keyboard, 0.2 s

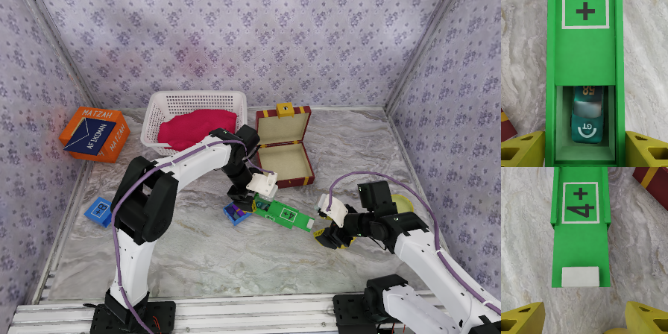R 208 743 327, -58 75 31, 46 -2 89, 52. L 34 756 410, 45 87 -21, -44 1 -90, 49. Camera 848, 2 82 57, 100 -2 0

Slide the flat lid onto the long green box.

R> f1 s1 x1 L> r1 w1 x11
